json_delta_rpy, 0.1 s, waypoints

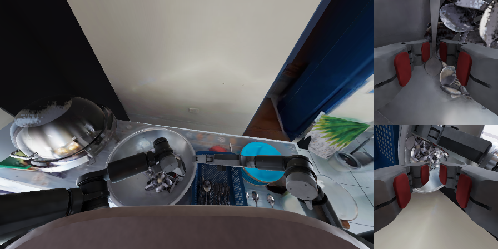R 362 -47 253, 31 73 -61, -19 68 71, 27. L 339 64 39, -1 -10 -99, 41 91 -10, 25. Base. Head 0 50. Camera 78 0 892, 63 0 -77, 0 -100 0

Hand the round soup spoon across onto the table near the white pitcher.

{"right": {"position": {"x": 0.3, "y": 0.0, "z": 0.0}, "rotation": {"roll": 0.0, "pitch": -0.4, "yaw": 0.1}, "grip": 0.31}, "left": {"position": {"x": 0.4, "y": 0.1, "z": -1.4}, "rotation": {"roll": -0.6, "pitch": 0.1, "yaw": 0.0}, "grip": 0.23}, "base": {"forward": -0.1, "left": 0.2, "turn_left": 0.0}}
